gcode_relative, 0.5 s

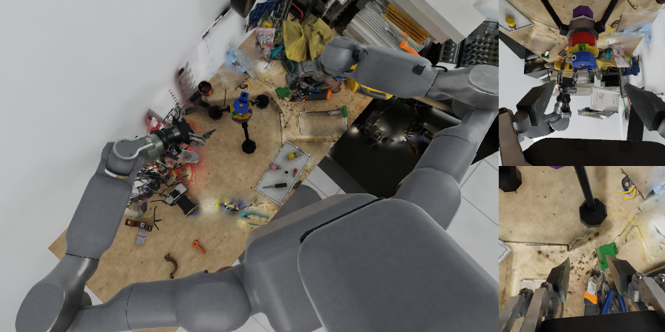R 480 -208 110, 12 32 -94, 98 -17 7, 50. L 459 121 265, 22 -80 -56, 97 24 5, 87. Camera 172 95 1094, 11 -5 -99, -39 -92 0

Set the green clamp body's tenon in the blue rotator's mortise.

T1 G91 G1 X24.6 Y-11.8 Z-11.4 A-3.0 B3.1 C7.0 S49.1
T2 G91 G1 X0.0 Y0.0 Z0.0 A0.0 B0.0 C0.0 S88.2
